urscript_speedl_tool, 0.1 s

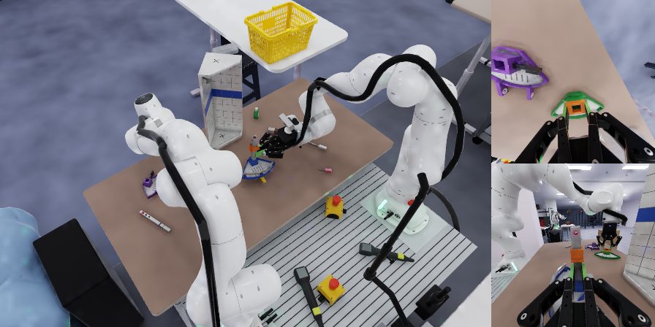R 43 1054 908, -89 0 -46, -46 -2 89, 18. L -297 1140 937, 17 99 2, -12 0 99, 39. Camera 1171, 0 78 63, 100 0 0

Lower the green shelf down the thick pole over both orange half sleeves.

speedl(in_tool([0.000, 0.000, 0.000, 0.00, 0.00, 0.00]), a=5) # right
rq_move(255) # right
speedl(in_tool([-0.015, 0.003, -0.091, 0.00, 0.00, 0.00]), a=5) # left
rq_move(255) # left
